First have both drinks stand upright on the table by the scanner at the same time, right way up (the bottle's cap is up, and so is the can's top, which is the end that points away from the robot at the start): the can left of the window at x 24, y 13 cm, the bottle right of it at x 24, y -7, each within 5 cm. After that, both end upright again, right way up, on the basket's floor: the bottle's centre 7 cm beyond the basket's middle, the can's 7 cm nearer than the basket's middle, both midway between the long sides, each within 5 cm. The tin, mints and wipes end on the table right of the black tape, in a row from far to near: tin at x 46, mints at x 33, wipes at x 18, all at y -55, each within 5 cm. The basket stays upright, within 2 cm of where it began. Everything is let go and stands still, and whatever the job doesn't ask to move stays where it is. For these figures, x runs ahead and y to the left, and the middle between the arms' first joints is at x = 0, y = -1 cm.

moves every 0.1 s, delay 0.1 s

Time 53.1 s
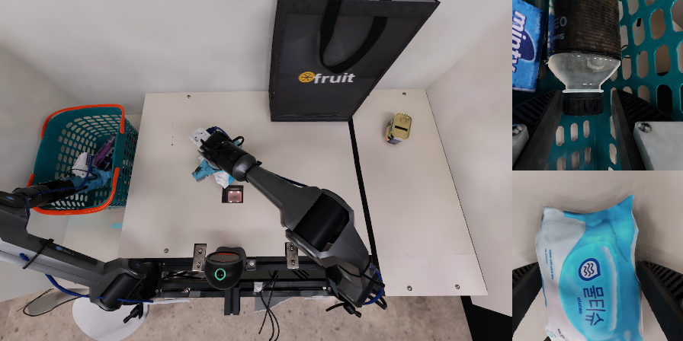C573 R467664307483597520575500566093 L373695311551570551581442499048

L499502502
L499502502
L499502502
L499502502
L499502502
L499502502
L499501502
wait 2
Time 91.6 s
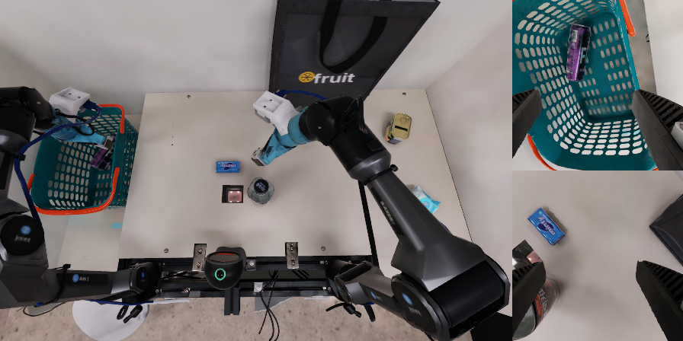C573 R505628311467591526559499581093 L370640318472594518591532473093

R459515493499475497500 L461520502491502505500
R461516492499474497500 L463524501491502505500
R463518491499474497500 L466528502490501505500
R466519490499475497500 L468530503490501505500
R469522489499475497500 L471532504490501505500
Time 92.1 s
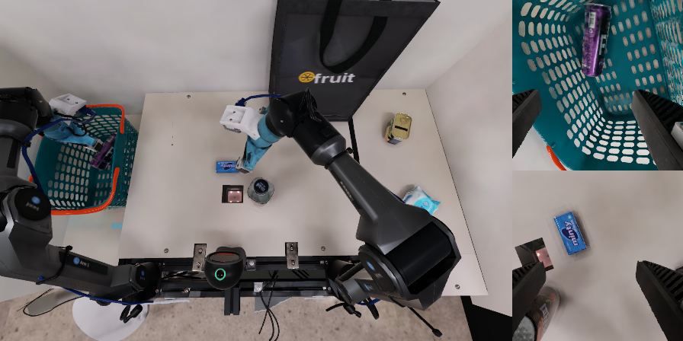C573 R490635309464592514527496596093 L356651320466594507588534467093

R470524488498475497500 L474534503490501504500
R476525490496479498500 L478536503490501504500
R481525491495483498500 L480537503490501504500
R489516493496489499500 L486524500493500503500
R493510495497494500500 L490521500494500503500
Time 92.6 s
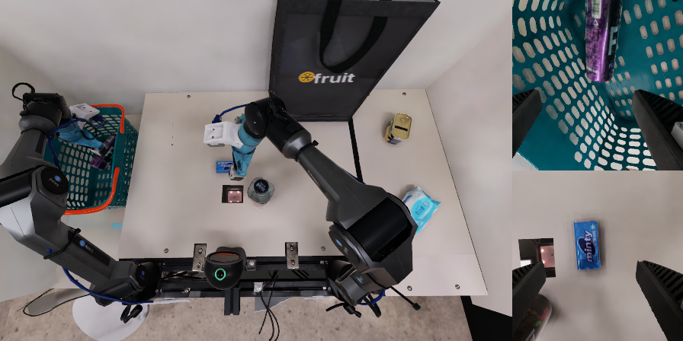C573 R481646306466594502501498600093 L348667323461592496585534460093

R495506496498498500500 L492520501494500502500
R495505497 L493520502495500502500
R495504497 L496514500496499502500
R496503498 L498512499496499501500
R496502499 L498510500497499501500
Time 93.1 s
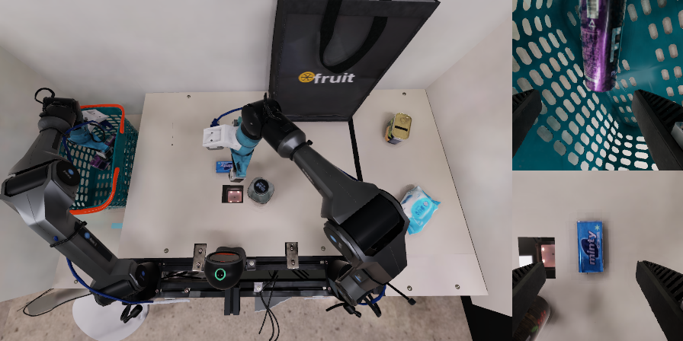C573 R481647305467594501499499600093 L345674324459591492584534458093

R497502499 L499509499497499501500
R497502499 L499509498497499501500
R497501499 L499508498497499501500
R497501499 L499504498
R497501499 L499504497
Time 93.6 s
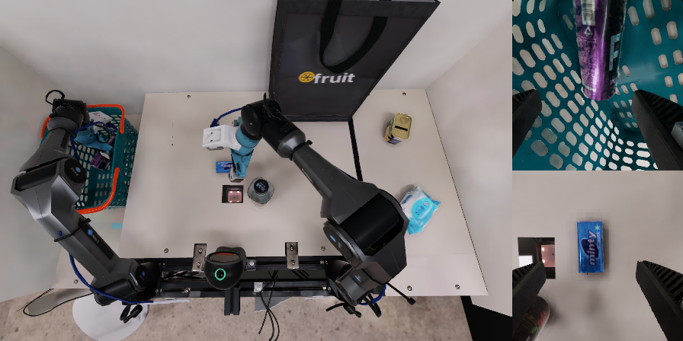C573 R481647305467594501499499600093 L345679325458590490583534457093

R497501499 L498504497
R497501499 L498505498
R497501499 L498504498
R497500499 L499501498
R498499499 L499499498
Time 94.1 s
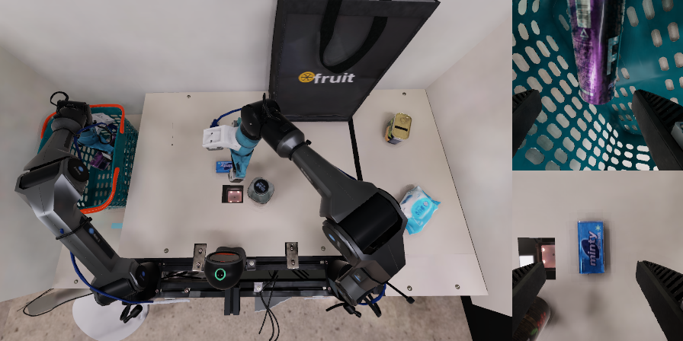C573 R480648305467594500499500600093 L345681325458590489584534457093

R498498500 L498498498
R498499500 L498498498
L499498498
L499498498
L499498498
L499498498
L499498498
L499498498
L499498498
L499498498
L499498498
L499498498
L499498498
L499498498
L499499498
L499499498
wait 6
R498510499500500500479 L500509500500499499473
R496520497500500499479 L501518501500499499473
R494527497500500498489 L499525502500499499484
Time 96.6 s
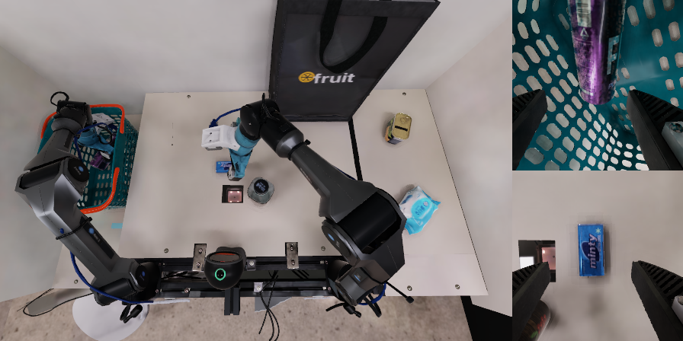C573 R479649305466594500499500600073 L345681324458590488584534458068

R494530498 L497529503
R497522499 L497522504501499499500
R498519500 L495519506
R498517501 L493516507
R498515501 L494514507
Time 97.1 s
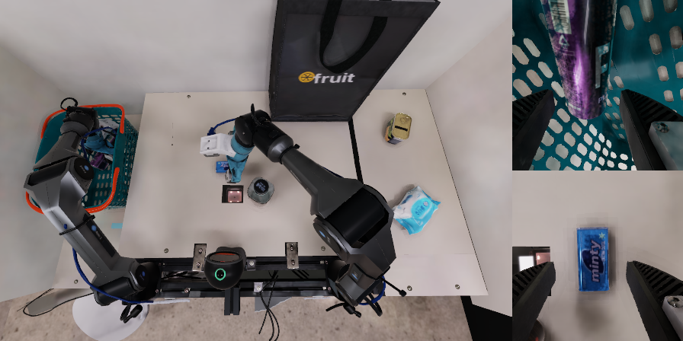C573 R476657304467595500499500600072 L344690324459590486585532459066

R499515500 L495514506
R499513499 L495512506
R499513499 L495512506
R498512499 L495512506
R499509499 L497509506
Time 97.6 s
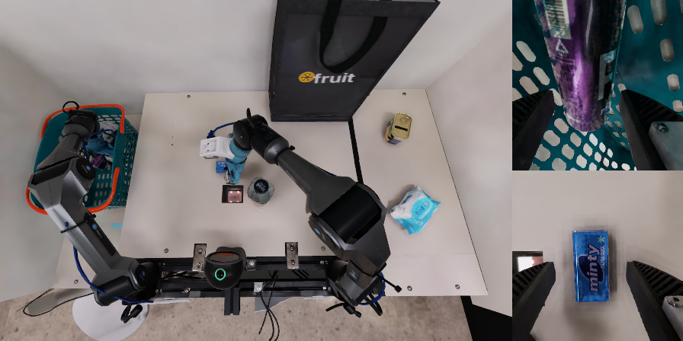C573 R475662304468595500499500600072 L342694323460590486586532459066

R500509499 L497509506
R500510499 L496510506
R500510499 L497509505
R501508499 L498507505
R501505499 L498505505
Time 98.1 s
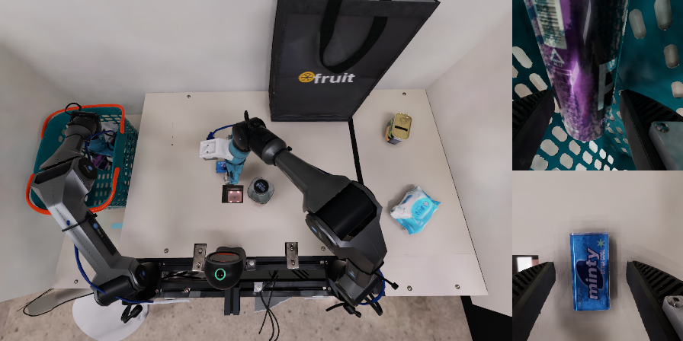C573 R475664305468595500499500600072 L342695324460590486585532459066

R501504499 L499505504
R501504499 L499505504
R502503499 L499505504
R501503499 L499505504
R502503499 L499505504
R502503499 L499504503
R502503499 L499502502
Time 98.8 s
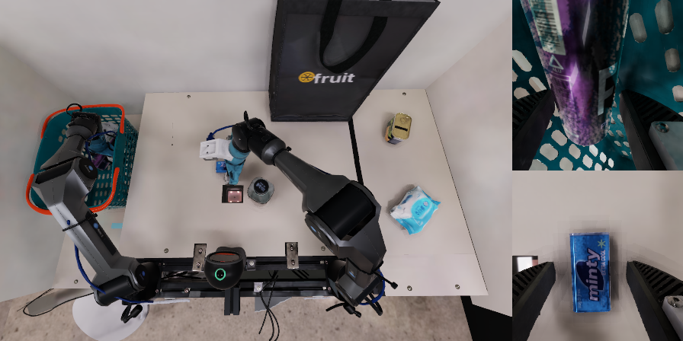C573 R475664304468595500499500600072 L342697325459590487585532459066

R502503499 L499500502
R502503499
R501502499
hold
hold
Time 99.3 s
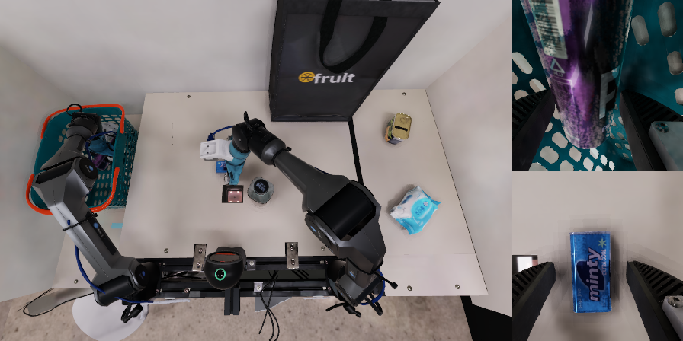C573 R475665304468595500499500600072 L341697325459590487585533459066

hold
R501502499
hold
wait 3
R500499500500500500460 L500500500500501500460
R500499500500500500460 L500500500500501500460
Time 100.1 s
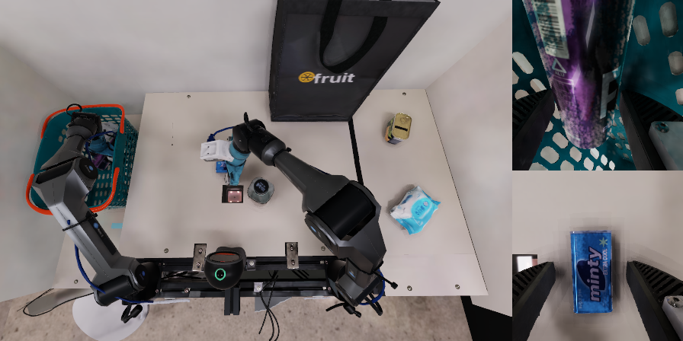C573 R475665304468595500499500600058 L341697325459590487585533459056

R500499500500501500460 L501500500500500500460
R500499500500501500462 L501500500500500500460
R500499500500500500462 L500500499500500500460
R500499500500500500462
hold
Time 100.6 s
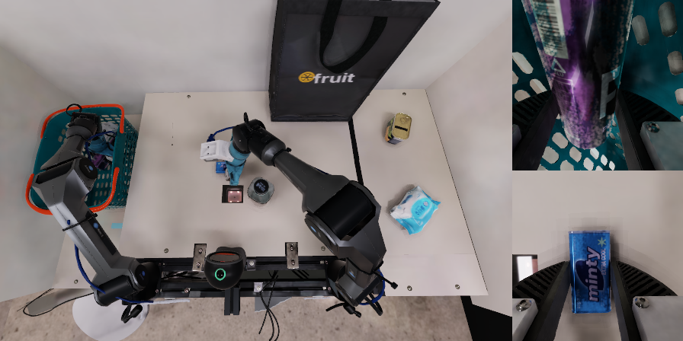C573 R475665304468595500499500600039 L341697325459590488585533459056

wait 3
R500490501 L504491498
R500481500 L506482496
R507471504499503500490 L507473494
R513463509499506500490 L508466494
R523464515499510500490 L508460492503499499490
R532469521499514499490 L509458488504498498490
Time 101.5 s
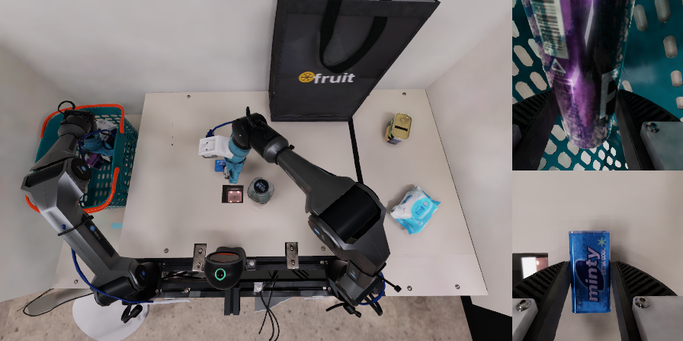C573 R476658304468595498502503600039 L342689324459590489585534459056

R539476523499516499490 L510457487506498497490
R541481522499516499490 L508457487509498497490
R543485519499516499490 L510458489511498497490
R545489515498515498490 L510458491512498498490
R547492510497515498490 L514459493514499499490
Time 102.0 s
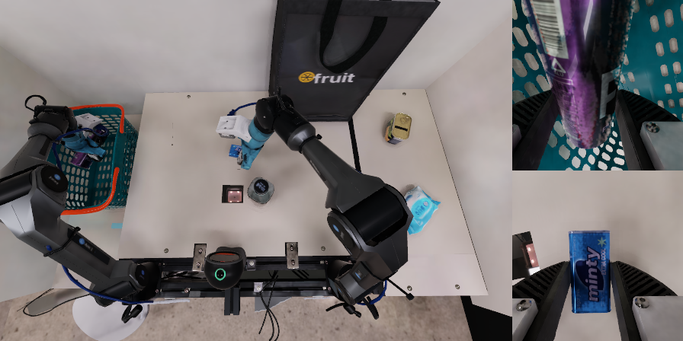C573 R491650313468595503525505597039 L345669318461592499587537466056

R547494507497514498490 L517460494515500499490
R547494505498514498490 L521462496516501500490
R547494503498514498490 L524462497516501500490
R548495501499514498490 L528464497516501501490
R548495501499514498490 L532465498517502501490
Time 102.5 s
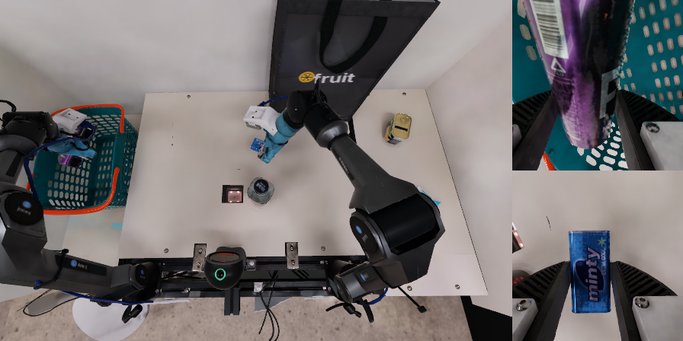C573 R509648315470595505543508590039 L352653315459590517585544473056

R548496501499513498490 L534467499518503501490
R547496502500514498490 L534468499518504501490
R547496501500514498490 L535469499518505501490
R547497500500514498490 L536470499518505501490
R547497500501514498490 L538472498518506501490
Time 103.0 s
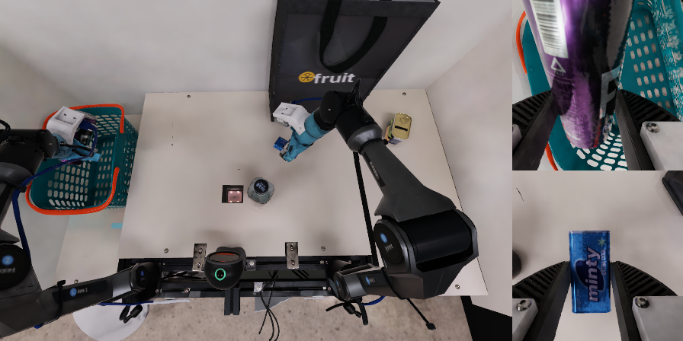C573 R527647314473596508559510580039 L365641313458582539583552480056

R548497500501514498490 L539474498518506501490
R548497500501514498490 L540476497518507500490
R547497499501514498490 L541478497518508499490
R547498498501514498490 L542482496518509497490
R547498498501514498490 L544484496518510496490
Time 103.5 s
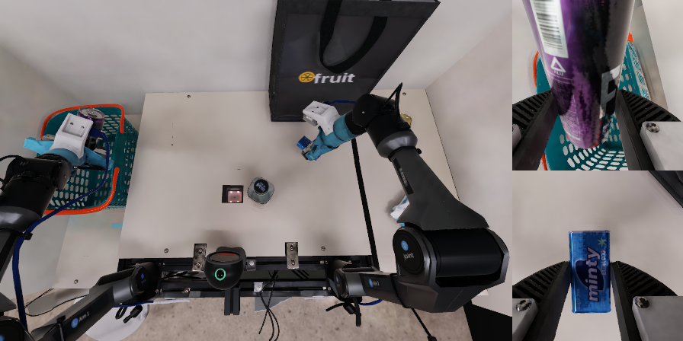C573 R544647313476596513573509568039 L381632310462570561581557485056

R548499498501514498490 L545489496517511494490
R548499497501514497490 L546493495516511493490
R548499497501514497490 L546498494514512492490
R547498496502514497490 L546501493513512491490
R547498496502514497490 L546503492512513490490
